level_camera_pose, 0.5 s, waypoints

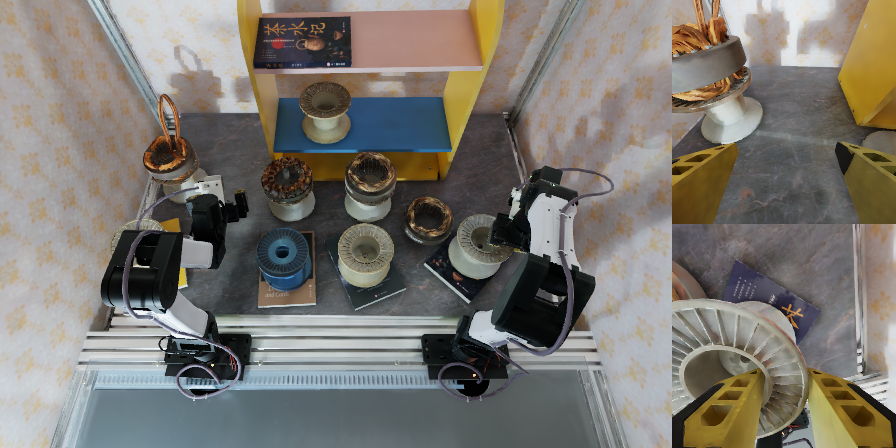R 399 835 402, 5 99 10, 95 -2 -31, 37. L -327 860 568, -15 38 91, 99 1 15, 93. Camera 949, -1 87 48, 100 1 0
R600709350505599510595498469037 L418715392485538591599501515093

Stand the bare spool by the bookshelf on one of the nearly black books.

R599709351504599511596500471000
